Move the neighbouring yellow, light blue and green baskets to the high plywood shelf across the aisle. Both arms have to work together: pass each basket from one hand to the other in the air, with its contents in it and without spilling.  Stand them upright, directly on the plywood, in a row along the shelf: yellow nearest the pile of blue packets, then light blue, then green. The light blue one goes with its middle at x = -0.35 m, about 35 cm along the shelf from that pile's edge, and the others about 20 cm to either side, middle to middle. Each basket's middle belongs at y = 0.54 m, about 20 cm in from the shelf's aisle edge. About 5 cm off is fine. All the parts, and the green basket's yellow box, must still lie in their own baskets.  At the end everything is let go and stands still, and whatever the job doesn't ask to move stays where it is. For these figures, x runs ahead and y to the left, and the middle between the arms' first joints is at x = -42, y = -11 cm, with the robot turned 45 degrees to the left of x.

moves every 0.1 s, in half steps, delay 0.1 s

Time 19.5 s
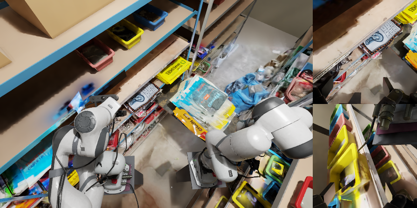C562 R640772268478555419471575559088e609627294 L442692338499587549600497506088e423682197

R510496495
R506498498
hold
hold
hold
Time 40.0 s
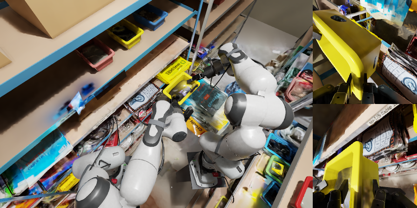C562 R554716407418556489543574551057e590625308 L524715377498548587457579456019e462642234

R509502512 L498506500
R509502512 L498506500
R507500510 L498506500
R504500506 L498506500
R502498504 L498506500
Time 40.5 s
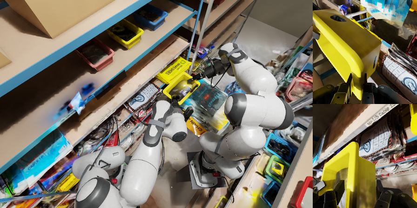C562 R555716408418557491545573551060e590625308 L524715377498549587457579455019e462642234

L498504500
L498504500
hold
R506492504
R514488503
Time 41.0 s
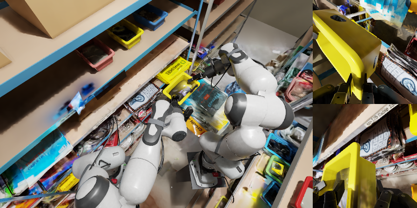C562 R555716408418557492545573551060e590625308 L524716377498550587458578454019e462641235

R534480500 L490498501500496502490
R552472493498496500500 L480498503500492502490
R571474476498490500500 L458496506500484502490
R586482461498484498500 L442496509500476502490
R572490462498484498500 L446496505498478502490
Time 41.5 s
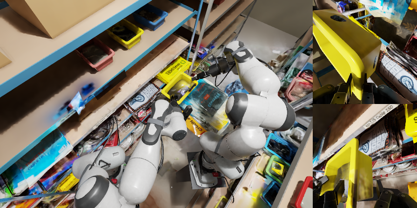C562 R564712408418557492546573551060e591625308 L520716379493550586461578452019e462641235

R568504452498478498500 L436498505498476502490
R567514444498474500500 L428498506498472502490
R565520441498472500500 L422500506498470504490
R569524440500472502500 L418500506498468504490
R573526438500470502500 L414498506498466502490
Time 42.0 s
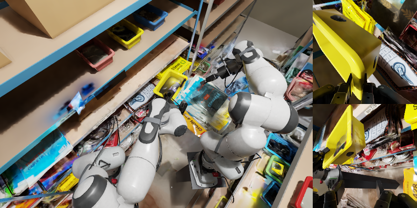C562 R578714397422560482542572556060e594626307 L505715381475551582471577443019e461640236

R571524440498470502500 L418496508498466502490
R573524438498470502500 L416496510498466502490
R575524438498470502500 L417494512498464502490
R573524440498470502500 L421494514500466502490
R575524438498470502500 L421492518500464502490
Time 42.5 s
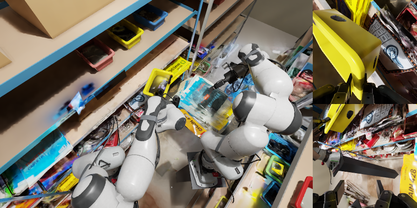C562 R589718387426561472536571560060e598627308 L491715382459553575483576437019e461639237

R577524438498470502500 L419490520500464502490
R575522440498472502500 L423488520500464504490
R577522438498472502500 L423488520500464504490
R577524438498470502500 L423488518500464504490
R575522440498470504500 L429490518500466504490
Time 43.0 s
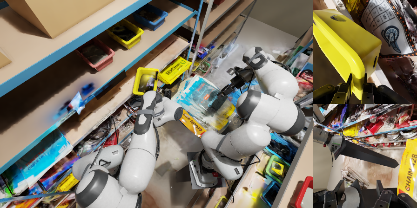C562 R603722376432563462529571564060e602628308 L475714385443553563497575434019e464639241

R575524440498470504500 L427492512502466504490
R577524438498470504500 L424494506502466504490
R575524440498472504500 L428494500502468504490
R577522438498472504500 L425496490502470504490
R579522438498472504500 L423496480502472506490
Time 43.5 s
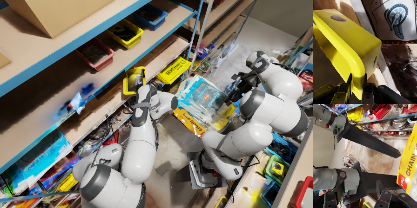C562 R615726366439564452521571568060e605629308 L460714386432554549511574434019e467638245

R577522440498472504500 L423494476502476506490
R577522440496472504500 L416496466502478506490
R577524440496472504500 L410496459502478506490
R575524440496472504500 L407496451504478506490
R575524438498472504500 L407494445504480508490
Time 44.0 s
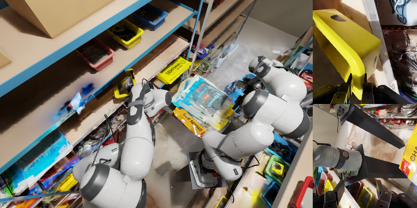C562 R629730355448564444513571569060e608630308 L445716381426555538521573435019e467638245

R575524438498472504500 L409492441504480508490
R575526438498474502500 L411492441506482508490
R571530434498474502500 L409492441506482508490
R564536431498472502500 L407492441507482510490
R560538429498472502500 L409490441505482510490
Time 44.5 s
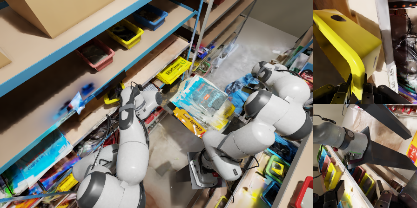C562 R642733344457564437504572570060e610630307 L430717372422555528529573438019e466640241

R552542423498472502500 L407490441505482510490
R546542418500474502500 L407490441504480508490
R542540414500474502500 L409492441504482508490
R537538408500474500500 L409492441504482508490
R533534404500474500500 L409492441504482508490
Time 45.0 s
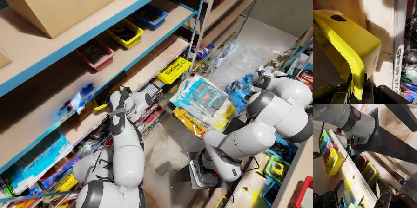C562 R651740331465564431496572569060e610630305 L413718363418555518537574443019e466642237

R529532402500474500500 L411490443503482510490
R527532402500472500500 L409488443503484510490
R527532402500472498500 L405486445503484512490
R527530404500472498500 L401484447501484512490e513522483
R525528409500474500500 L397484449501482512490e520516495
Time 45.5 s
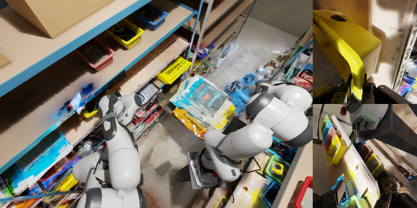C562 R656746316475564428490573568060e607628301 L399720353417556508544574449019e467644234

R522526417500476500500 L400488455501484512490
R520522427500478502500 L412490463501486512490
R515518443500480502500 L423494474501488512490
R512512457500484502500 L433498485503492512490
R510508467500486502500 L442498493503494512490
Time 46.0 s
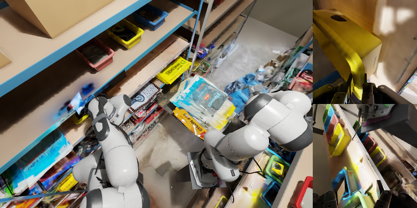C562 R659750304481564426485573567060e604626299 L385721345416555498549574454019e469644236

R509506474500486502500 L456498498503496510490e511490527
R507504480500488504500 L466502504501498510490e504484532
R505504484500490504500 L474506509500500508490
R507502486500490504500 L477510513500500508490
R507502488500490504500 L479508513500500506490
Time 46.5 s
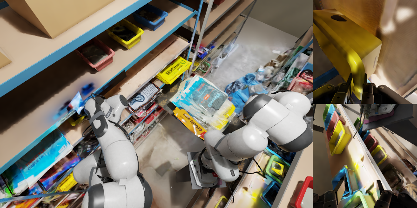C562 R660750303483565426484573567060e602626298 L380723345416554496550575456019e470642241

R507502488500490504500 L479508513500500508490
R503502488498492502500 L481506513500502508490
R502502492 L485506513500502508490e498484530
L489506513498502508490e495484526
L491506511498502506490
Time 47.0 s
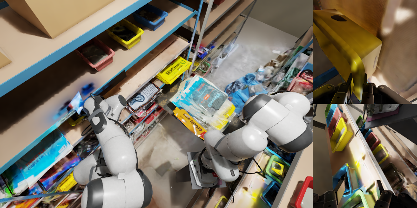C562 R660751301485564425481573566060e602625298 L379724345415553495550575457019e470641244

L492506508
L492506508
L494506508
L494506508
L494506506
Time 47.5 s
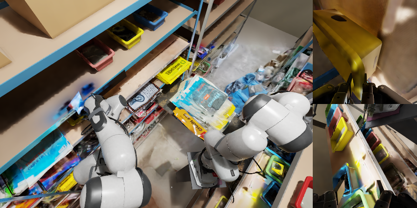C562 R660751301485564425481573566060e602625298 L378724346415552495549576456019e469640245

L496504504
L496504504
L498504502
L498504502
L498506502
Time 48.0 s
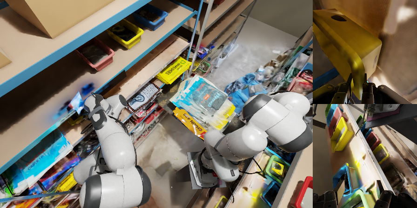C562 R660751301485564425480573566060e602625298 L378724346414551495548576456019e469639246

L498506500
L500506500
L500506500
L500506500
R504502496e502500500 L500506500
R513508483500498498500e504502498 L500506500
R528520462500496496500e510502497 L500506500
R541532440498494494500e514504495 L500506500
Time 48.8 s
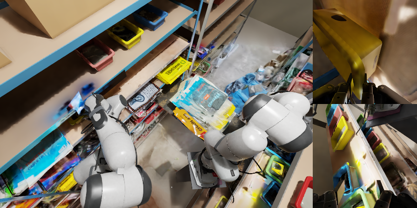C562 R662751300487564424480573565060e602625298 L378724346414551495548576456019e469639247

R548546415498490494500e520506495 L500506500
R549556403496486494500e524506497 L500506500
R547562395496484496500e526508499 L500506500
R540564392496482498500e526508501 L500506500
R532564392498480498500e524508503 L500506500
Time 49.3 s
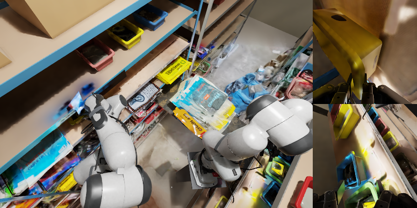C562 R673759281497563422479576562060e605626296 L378724346414551495548576456019e469639247

R523560397498478500500e520508503 L500506500
R511556403498478502500e516506503 L500506500
R502550414500478504500e514506505 L500506500
R494546426500482504500e512506505 L500506500
R489538440502484504500e508504508 L500506500
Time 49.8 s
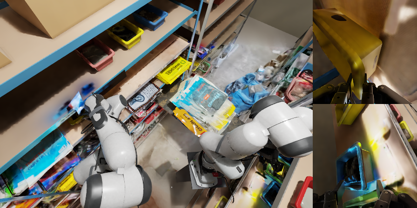C562 R676768263508563423469575558060e608627296 L378724347414551495547576456019e469639247

R488530455502488504500e508504508 L500506500
R490520468500492502500e506504508 L500506500
R495512482e506504508 L500506500
R499508490 L500506500
R502506492 L500506500
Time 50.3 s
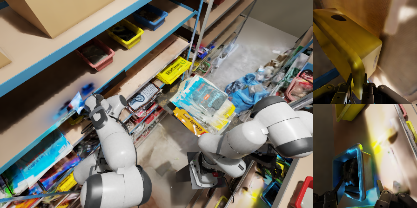C562 R675772258511564424464574557060e608627295 L378724347414551495547576456019e469639247

R502504492 L500506500
R501504490 L500506500
R501504490 L500506498
R502504492 L500506498
R502504496 L500506498
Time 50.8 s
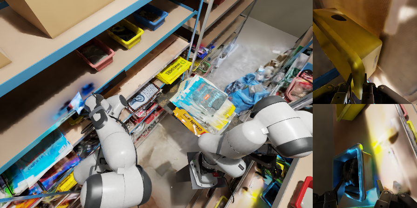C562 R675772257511564424464574557060e608627296 L378724347414551495547576456019e469639247

L500506498
L500506498
L500506498
R504498500 L500506498
R504498500 L500506498
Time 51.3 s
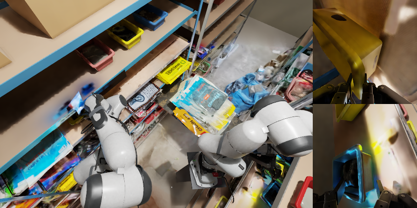C562 R675772257511563424464574556060e609627297 L378724347414551495547576456019e470639247

L500506498
L500506500
L500506498
L500504498
L500506498
R500506492 L500506498500502500532
R499510486498500504500 L502506498500502500532
R500524470496500506500 L502506498500502500531
R502536456496498508500 L500504496498500500523
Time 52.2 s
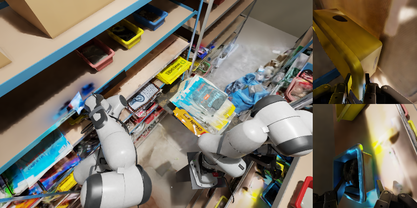C562 R675773256511563423464575556060e611628298 L378725347414551496547576456036e469639247

R505544448496498508500 L500500494500500500514
R507548444494498508500 L498496496500500500505e490496493
R509546447496498506500 L500496496e488496493
R512542455496496502500 L500496496
R512538461498496502500 L502498496
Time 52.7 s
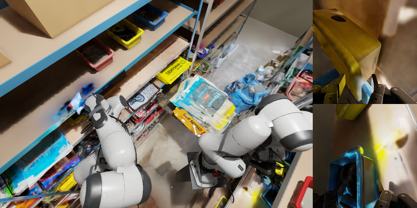C562 R676780246510562422460574553060e618633302 L377725347414551496547576456050e469638247

R512534465500496500500 L504498496
R511528473 L504498498
R509522480 L502498498
R505514488 L500498496
R504508494 L500498496e488492501
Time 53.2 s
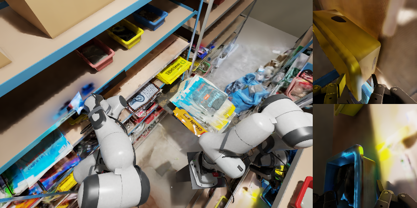C562 R677785241512561422458575552060e624637305 L378725347414552497547576456050e468638246

R504504498 Le490492501
hold
hold
hold
R498502500500498500460
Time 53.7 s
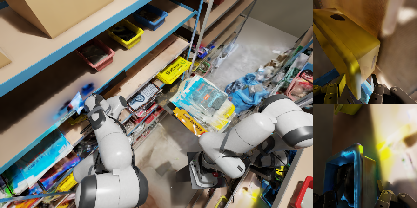C562 R677785241512561422459574552060e625637305 L378725346414551496547576456050e467637246

R498502500500498500460
R498502502500498500460
R496502502500500500460
R496502502500500500463
R496502502500500502473
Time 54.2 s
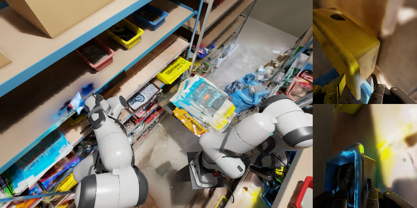C562 R678785241513562422458574552018e625637304 L378725346414551496547576456050e467637246

R498498498498500500482
R498498498498500500482
R498498498498500500482
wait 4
R494492500
R490484503
R484476505
R480470507
R478466507
R478460507
R482458505 Le486492501
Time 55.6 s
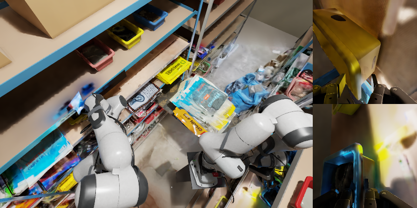C562 R676785242512563423458574553017e623636304 L378725346414551496548576456050e466637246

R486456505 Le484492501
R488452503
R488452503 L504504502
R490456501 L504502502
R492462498
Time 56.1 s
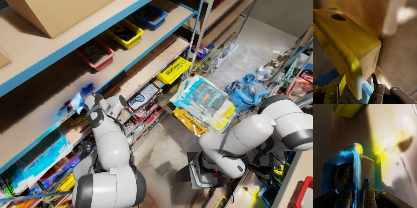C562 R674783244512563423459574554017e620634302 L378725346414551496548576456050e465636247

R494466496
R496468494
R498468494
R500468494
R500472496
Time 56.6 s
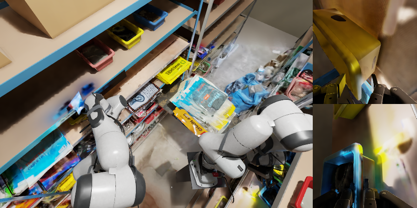C562 R673780243513561422458575552017e618632300 L378725347414551496548576456050e464636247

R498480498
R496490500
R496496500
hold
hold
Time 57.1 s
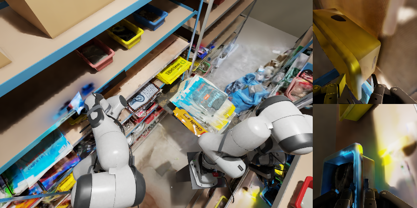C562 R673778243513561422458575552017e616631298 L378725347414551496548576456050e464636247

R502504500
R502504500
R502504498
R502504498
R504504498
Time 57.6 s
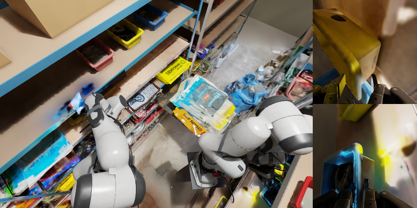C562 R672778243512561422458574552017e616631299 L378725347414551496548576456050e464636247

R504502498
R504502498
R504502498
R504502498
R506502500
R504502500
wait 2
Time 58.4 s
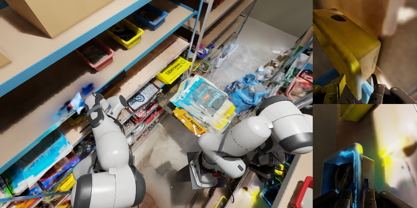C562 R673778243512561422458575551017e616631299 L378725347414551496548576456050e464636247

hold
hold
R497494510502502500490 L506496500
R491486516 L514492499
R480466531502504500490 L532480500
R466446546502506500490 L552472503
